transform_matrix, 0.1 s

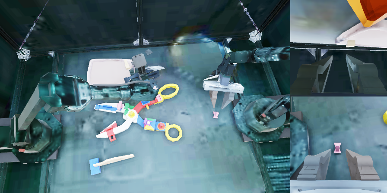R 59 -297 51, -63 12 -77, 18 98 0, 31. L 267 34 57, 84 25 -49, -28 96 0, 29. Camera -168 27 795, 37 -3 -93, -9 -100 -1
right matrix: -0.753 0.183 -0.632 0.059 0.139 0.983 0.120 -0.297 0.644 0.002 -0.765 0.051; gripper: 0.031
left matrix: -0.465 -0.284 0.838 0.267 -0.138 0.959 0.248 0.034 -0.874 -0.001 -0.486 0.057; gripper: 0.029

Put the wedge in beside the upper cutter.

right matrix: -0.753 0.183 -0.632 0.060 0.139 0.983 0.119 -0.297 0.643 0.002 -0.766 0.051
left matrix: -0.457 -0.289 0.841 0.273 -0.149 0.957 0.248 0.034 -0.877 -0.012 -0.480 0.060; gripper: 0.030
